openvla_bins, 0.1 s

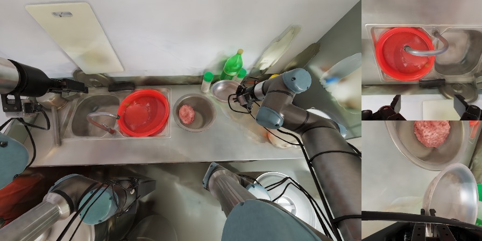R 311 -118 672, -16 1 99, -39 -92 -5, 10. L -377 -106 424, -2 -8 100, -100 2 -2, 87. Camera 776, 0 -41 -91

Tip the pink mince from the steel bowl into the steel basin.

141 136 132 134 132 140 1 128 128 128 128 128 128 254
